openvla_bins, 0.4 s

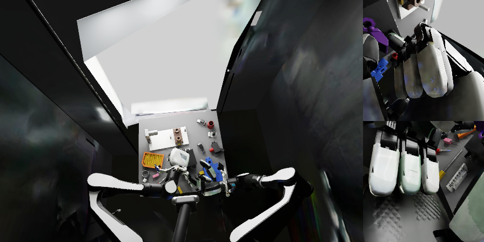R 65 231 1027, -56 -44 70, 77 -59 25, 69, tips 45 116 73, 50 24 82, 23 78 2, 36 76 -13, 48 75 -28. L -16 210 1108, 32 27 91, 22 -95 21, 12, tips 30 -94 63, 34 -60 68, 9 -85 -1, 27 -83 -16, 40 -82 -29. Camera 1189, -2 -43 -90

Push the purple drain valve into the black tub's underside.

135 124 137 124 124 141 199 128 128 128 128 128 128 128 128 128 128 128 128 128 128 128 128 128 128 128 128 128 0 128 128 128 128 128 128 128 128 128 128 128 128 128 128 128
